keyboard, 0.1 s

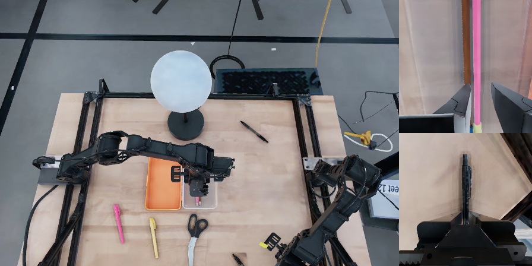R 315 1037 4, 13 98 -15, 70 -20 -68, 10. L 5 1002 281, 0 100 1, -100 0 0, 19. Camera 1051, 1 91 42, 100 -1 0

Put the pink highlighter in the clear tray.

R> r2 w1 x10 L> a12 r6 s6 z21
